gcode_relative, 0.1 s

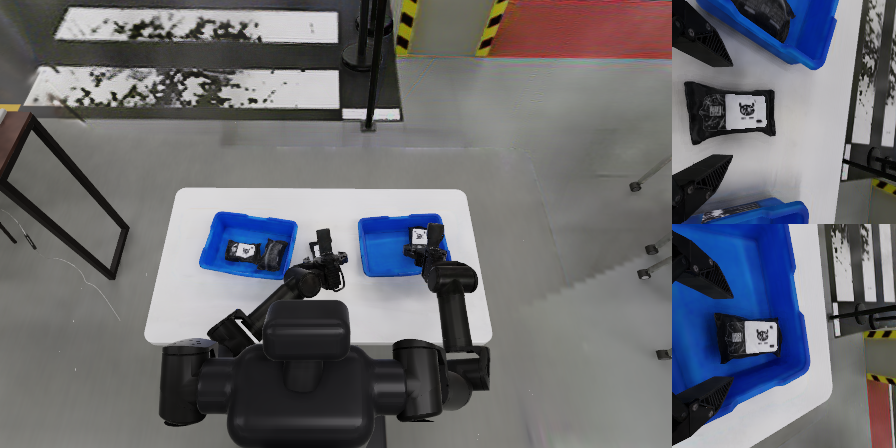R 535 -388 88, 65 -8 -76, -13 -99 0, 95. L 512 -33 63, 60 11 -79, 18 -98 1, 104. Camera -122 -49 1411, 50 -2 -87, 0 -100 2

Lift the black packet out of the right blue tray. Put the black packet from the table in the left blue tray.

T1 G91 G1 X1.0 Y-0.7 Z-0.4 A0.0 B0.0 C0.0 S96.2
T2 G91 G1 X1.4 Y0.4 Z-2.7 A0.5 B0.1 C0.4 S103.8
